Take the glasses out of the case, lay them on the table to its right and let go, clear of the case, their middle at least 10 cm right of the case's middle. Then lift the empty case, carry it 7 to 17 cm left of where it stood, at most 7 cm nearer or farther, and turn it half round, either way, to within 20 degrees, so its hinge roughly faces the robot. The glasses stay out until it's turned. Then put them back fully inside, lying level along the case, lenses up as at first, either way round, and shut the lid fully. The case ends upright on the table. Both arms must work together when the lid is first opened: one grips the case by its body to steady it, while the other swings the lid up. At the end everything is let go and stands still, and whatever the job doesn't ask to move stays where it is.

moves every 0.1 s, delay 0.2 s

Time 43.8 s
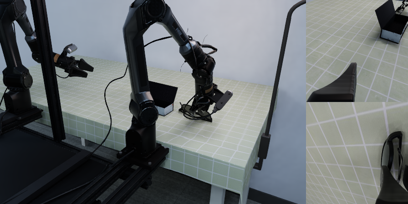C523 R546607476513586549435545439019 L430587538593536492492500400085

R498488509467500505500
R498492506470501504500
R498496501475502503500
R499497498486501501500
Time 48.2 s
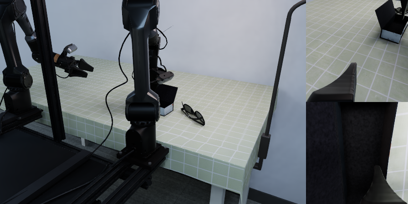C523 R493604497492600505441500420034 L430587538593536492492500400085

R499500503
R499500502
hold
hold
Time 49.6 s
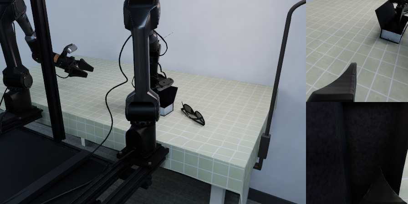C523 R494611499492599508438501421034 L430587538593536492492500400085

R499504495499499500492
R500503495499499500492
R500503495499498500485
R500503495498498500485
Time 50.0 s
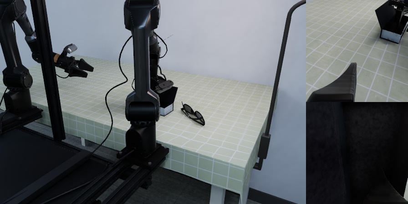C523 R493612499492599508438502421027 L430587538593536492492500400085

R499502496499499500487
R500501497499500500490
R500496498499500500492
R500491499500500500495
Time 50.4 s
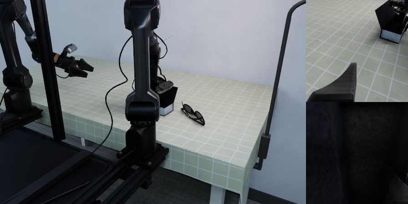C523 R493613498492599507439501420005 L430587538593536492492500400085

R494482502500497500500
R489473504500494500500
R475473509501487500500
R465477512502481500498
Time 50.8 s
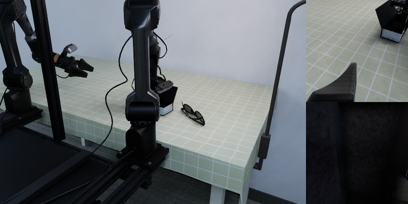C523 R491611498491599506441499419002 L430587538593536492492500400085

R458484514502470499498
R457488515501461499498
R468491514501447498498
R479494512500438498498
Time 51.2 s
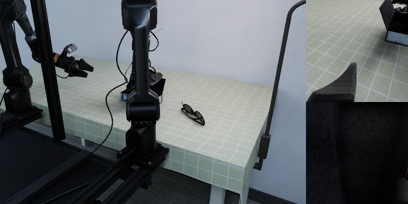C523 R480606501489599505461500408002 L430587538593536492492500400085

R495495509501433498498
R507495508501433498498
R513495508501434497498
R516495511501435497498
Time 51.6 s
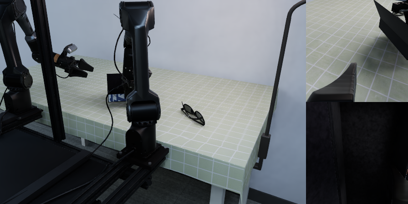C523 R473605504488599497536501407002 L430587538593536492492500400085

R516495514501433497498
R515495516501431497498
R512495517501432498498
R509495518501433498498
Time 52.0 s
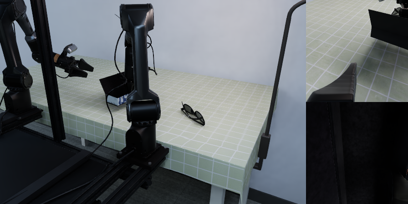C523 R477605506493599491585501447002 L430587538593536492492500400085

R505495518501435498498
R501494517501435497498
R497494516501435497498
R495494515501436497498
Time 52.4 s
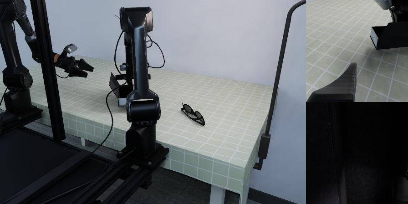C523 R480605512501599489598501518002 L430587538593536492492500400085

R496494512501450498498
R498494509501464498498
R500494506501481499498
R501495505501491499498
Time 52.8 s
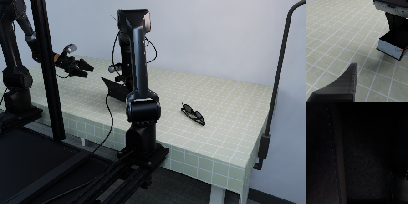C523 R478605516507599492567501574002 L430587538593536492492500400085

R501495505501497499498
R502495505
R502494505
R502494504
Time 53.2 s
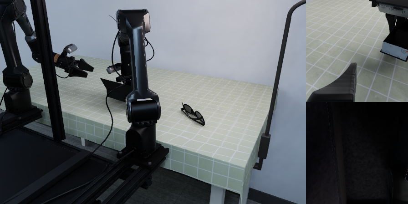C523 R478605517508599493559501581002 L430587538593536492492500400085

R502495502
R501497501
R501498500
hold
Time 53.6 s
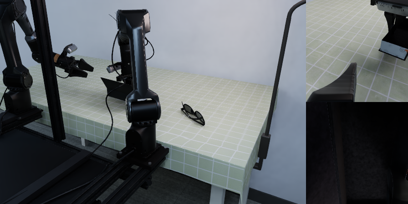C523 R478605518509599493559500581002 L430587538593536492492500400085

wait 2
R499502500
R500504500
R500512501
R500519501
R500523500
R500524500
R500519500
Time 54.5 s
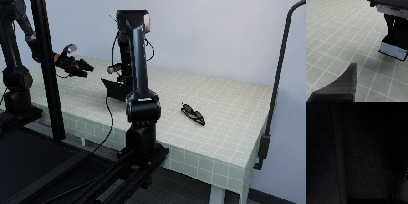C523 R478607518509599493558500581002 L430587538593536492492500400085

R500514500
R500510500
R500507500
R500506500
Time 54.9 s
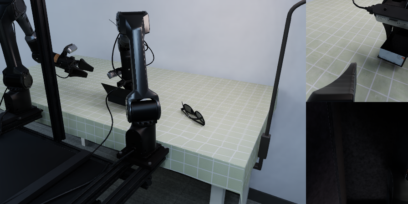C523 R478611518509599493558500581002 L430587538593536492492500400085

R500506499
R500506499500501500540
R500505499500501500540
R500499500500501500530
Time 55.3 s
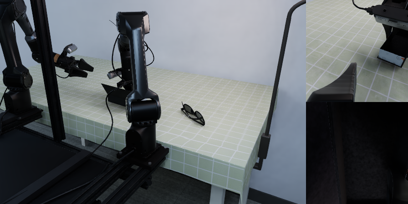C523 R478612518509599493558500581012 L430587538593536492492500400085

R500494500500500500510
R502483498500502500533
R504473498500504500532
R517469492500517500518
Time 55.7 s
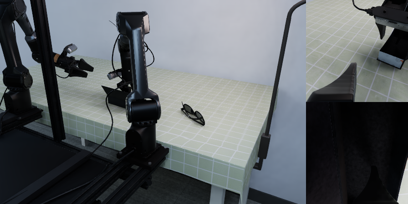C523 R478612518509599493558500581049 L430587538593536492492500400085

R530471488499529500500
R548480480498546501500
R558489473497557501500
R565494467496566503500
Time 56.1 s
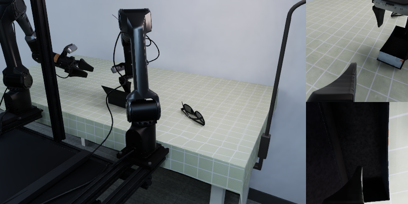C523 R484604516509599492572499569073 L430587538593536492492500400085

R567495466496570503500
R566494466497569504500
R563494467498567504500
R561494469499566504500
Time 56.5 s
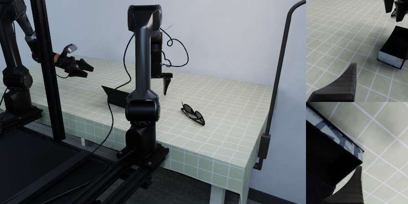C523 R506603506500599486600501505073 L430587538593536492492500400085

R560494470499566505500
R555495472500560505500
R549496475500554505500
R533498482500539504500
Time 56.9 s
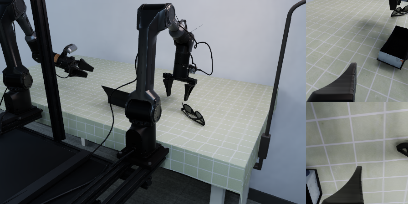C523 R527602496488599490577503436073 L430587538593536492492500400085

R520500489499526504500
R508499496500513503500
R503498499500506503500
R500497500500503502500
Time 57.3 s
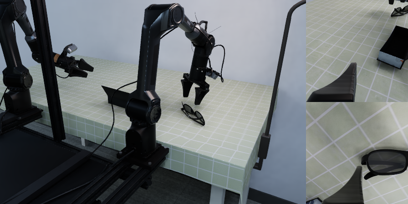C523 R538602490483598496544504410073 L430587538593536492492500400085

R500497501
R500497501
R500497500
R500498500
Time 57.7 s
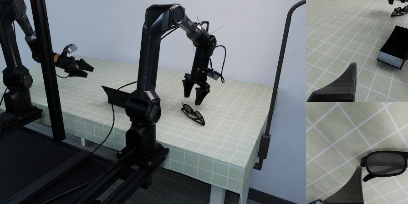C523 R538602490482598496541504409073 L430587538593536492492500400085

hold
hold
hold
hold
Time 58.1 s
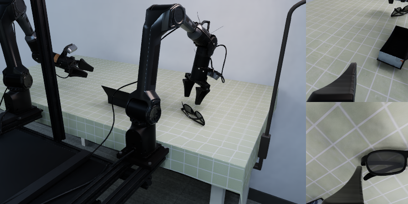C523 R538602490481598496540504409073 L430587538593536492492500400085

R498502500
R496504500499499501500
R493509499498498503500
R490514499497497504500
R488516498496497505500
R488518498495497505500
R489517497495497505500
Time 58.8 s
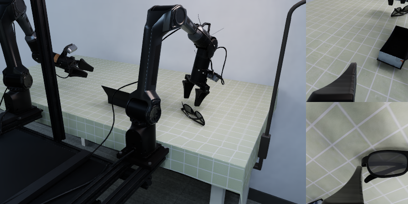C523 R537605490478597494540503408073 L430587538593536492492500400085

R490516497496497504500
R491512497497497503500
R492510497497497503500
R494507498498497502500
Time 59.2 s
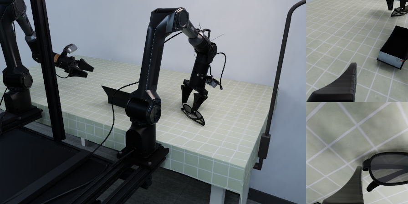C523 R535609489474596490541501409073 L430587538593536492492500400085

R495504499
R495502499
R495502499
R495501499500498500495
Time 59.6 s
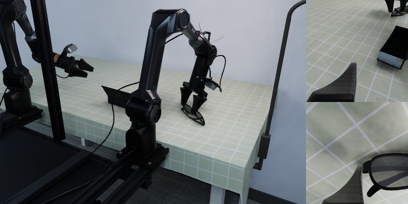C523 R535610489473596488541500409073 L430587538593536492492500400085

R496501499500498500495
R498501499500499500492
R500500500500500500492
R501500500500500500492
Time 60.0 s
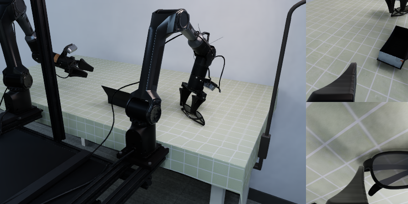C523 R533611489472595487543500410067 L430587538593536492492500400085

R501500500500500500492
R501497500501500499495
R500495500501500499495
R501490500503500498506
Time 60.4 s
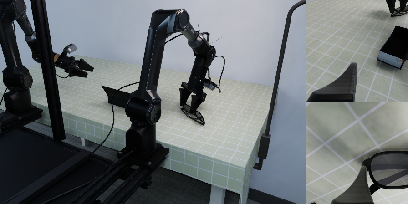C523 R533611489472595487543500410064 L430587538593536492492500400085

R501486501504501497500
R501486501503501497500
R502488501503501497500
R501493500502501498506
